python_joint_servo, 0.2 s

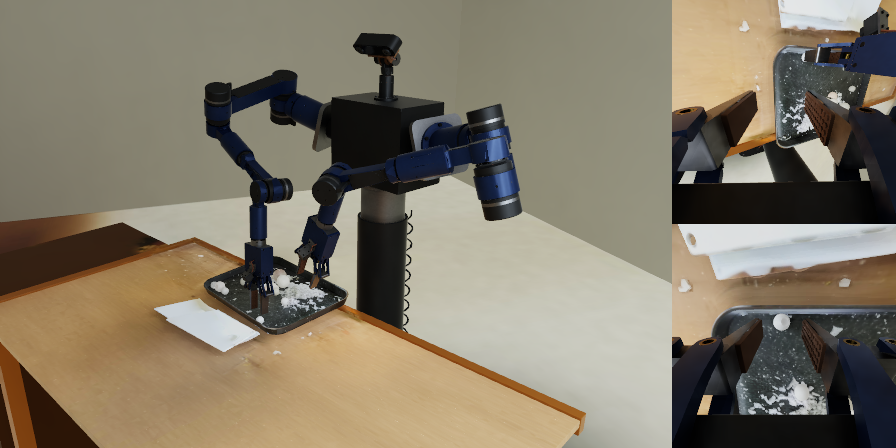R joints -8 86 -74 -101 -65 -94, 418 -27 58, 10 8 -99, 0 -100 -8, 41. L joints 4 41 -103 76 -51 117, 358 117 183, 1 -39 -92, 1 -92 39, 49. Torso joints 89. Base. Camera 1228 1229 846, -62 -71 -34, -75 66 0
right.servo_j([-0.143, 1.493, -1.287, -1.769, -1.127, -1.647])
right.gripper.move(0.041)
left.servo_j([0.067, 0.718, -1.792, 1.320, -0.882, 2.048])
left.gripper.move(0.049)
torso.move(0.089)
base.move(0.000, 0.000, 0.000)

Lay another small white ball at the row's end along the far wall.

right.servo_j([-0.155, 1.505, -1.270, -1.778, -1.121, -1.652])
right.gripper.move(0.043)
left.gripper.move(0.050)
